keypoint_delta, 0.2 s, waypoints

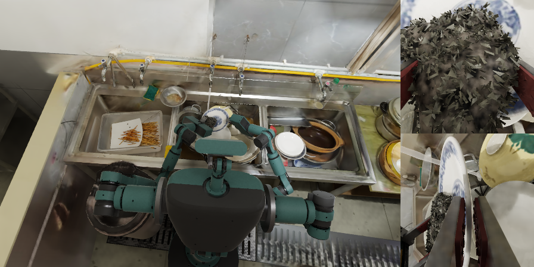R 180 1160 686, -61 54 58, 58 80 -14, 5. L 57 1178 670, 51 71 49, 76 -11 -64, 63. Camera 1464, 1 89 46, 100 -2 0

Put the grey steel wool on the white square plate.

R500500500503504499497496500 L500500500490501508510499492
